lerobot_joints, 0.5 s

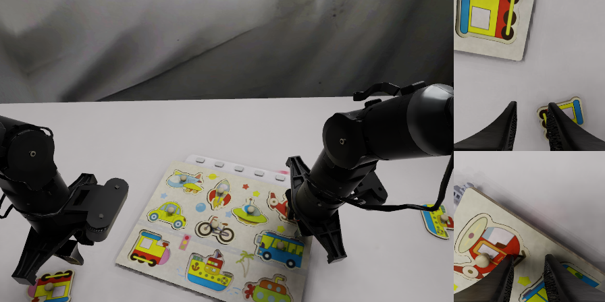R joints 24 101 -52 5 32 95, 304 -142 42, 20 14 -97, -94 -25 -23, 26. L joints -15 96 -48 0 48 77, 249 197 60, 1 -1 -100, -99 16 -1, 25. Camera 6 -37 477, 74 3 -67, 1 -100 -3
{"right_j1.pos": 24.1, "right_j2.pos": 100.7, "right_j3.pos": -52.0, "right_j4.pos": 4.8, "right_j5.pos": 32.3, "right_j6.pos": 95.2, "right_grip.pos": 26, "left_j1.pos": -15.4, "left_j2.pos": 96.1, "left_j3.pos": -47.7, "left_j4.pos": -0.3, "left_j5.pos": 47.6, "left_j6.pos": 76.6, "left_grip.pos": 25}

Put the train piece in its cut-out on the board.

{"right_j1.pos": 23.9, "right_j2.pos": 101.1, "right_j3.pos": -51.9, "right_j4.pos": 5.6, "right_j5.pos": 31.5, "right_j6.pos": 94.7, "right_grip.pos": 26, "left_j1.pos": -7.1, "left_j2.pos": 90.2, "left_j3.pos": -37.5, "left_j4.pos": 1.2, "left_j5.pos": 44.5, "left_j6.pos": 93.1, "left_grip.pos": 26}
